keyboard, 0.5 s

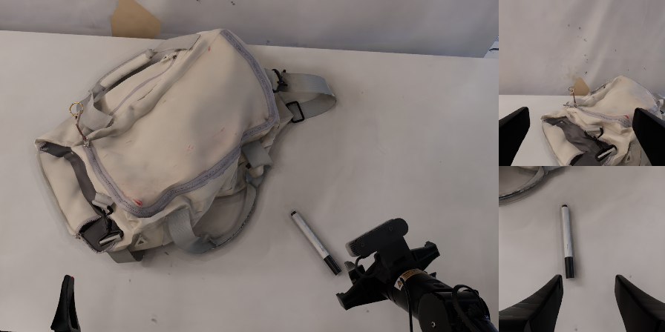R 187 789 187, -23 84 49, 88 -4 48, 51. L -289 661 125, 7 -2 100, 100 1 -7, 99. Camera 895, 0 91 41, 100 0 0

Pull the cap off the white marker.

R> a15 f26 w6 k5 q3 l1 x7
